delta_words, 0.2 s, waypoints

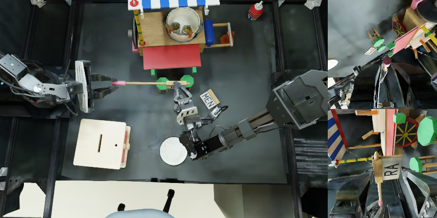R 35 677 227, -24 11 96, 1 99 -11, 49. L -161 655 235, 71 61 35, 1 -50 87, 13. Camera 818, -1 97 22, 100 1 0

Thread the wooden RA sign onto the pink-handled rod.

R left 10 up 1 near 1 tipaway 0 close 11 L close 13
